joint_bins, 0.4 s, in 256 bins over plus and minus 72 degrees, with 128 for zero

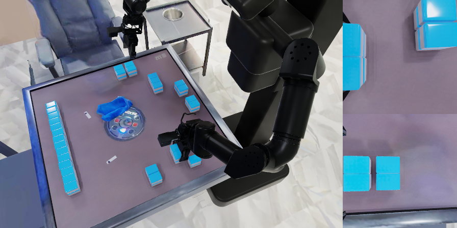R joints -64 -81 91 -88 -93 46 -6, 377 -516 143, 25 1 -97, 4 -100 0, 92. L joints -50 41 -97 -102 118 12 61, 342 109 49, 25 -1 -97, -4 -100 0, 73. Camera 571 581 1116, -22 -53 -82, -92 38 0

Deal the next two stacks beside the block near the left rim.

128 128 128 128 128 128 128 219 128 133 136 118 131 132 136 134
